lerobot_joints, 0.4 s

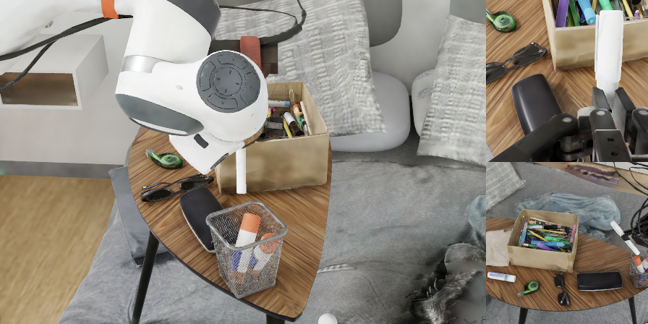R joints -40 37 31 -71 30 93 77, 690 -38 207, 6 76 -64, 100 -5 3, 11. Camera 656 -1123 820, 3 86 -52, 100 -4 -1
{"j1.pos": -40.2, "j2.pos": 36.9, "j3.pos": 31.0, "j4.pos": -71.0, "j5.pos": 30.3, "j6.pos": 93.1, "j7.pos": 76.9, "grip.pos": 12}

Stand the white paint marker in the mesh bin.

{"j1.pos": -44.1, "j2.pos": 48.1, "j3.pos": 31.1, "j4.pos": -57.8, "j5.pos": 33.4, "j6.pos": 82.5, "j7.pos": 76.9, "grip.pos": 0}
